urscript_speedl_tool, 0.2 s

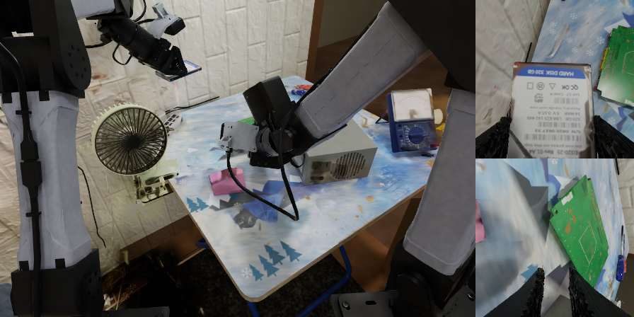R 33 405 525, -18 65 74, 14 -73 67, 24. L -169 283 694, 47 73 49, 71 0 -70, 67. Camera 461, -2 64 76, 100 4 0

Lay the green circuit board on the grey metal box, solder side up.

speedl(in_tool([-0.038, -0.028, 0.055, -0.29, -0.03, -0.64]), a=5) # right
rq_move(192) # right
speedl(in_tool([0.000, 0.000, 0.000, 0.00, 0.00, 0.00]), a=5) # left
rq_move(103) # left
